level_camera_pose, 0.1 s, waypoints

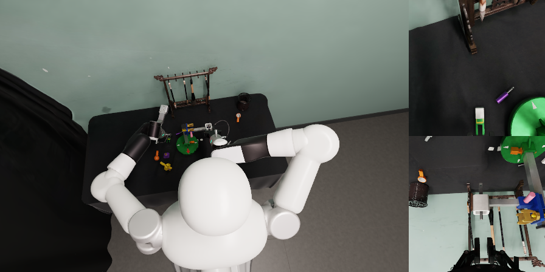R 16 978 500, -14 69 71, -99 -4 -15, 11. L -259 1188 573, 5 94 34, 98 1 -18, 26. Camera 1267, -2 90 43, 100 2 0
R504745375486569571401496485011 L435797393505594534598501482026

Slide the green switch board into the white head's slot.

R504745375486569571401496484011 L435803396505594534598501482027
